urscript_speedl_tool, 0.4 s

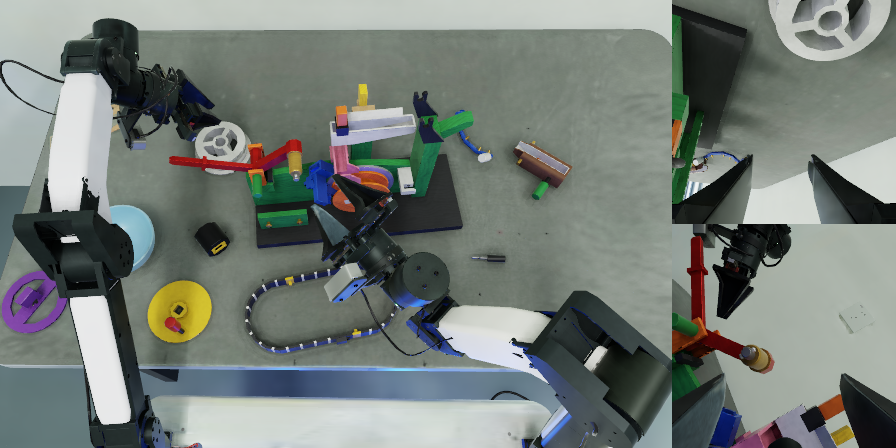R -19 630 341, -64 -18 74, 45 -87 19, 69. L -221 683 534, 59 76 28, -46 4 89, 35. Camera 851, -1 90 43, 100 1 0

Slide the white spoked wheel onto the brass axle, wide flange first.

speedl(in_tool([-0.071, 0.067, -0.023, 0.08, -0.20, 0.29]), a=5) # right
rq_move(53) # right
speedl(in_tool([0.077, 0.078, 0.027, -0.16, 0.16, -0.15]), a=5) # left
rq_move(150) # left
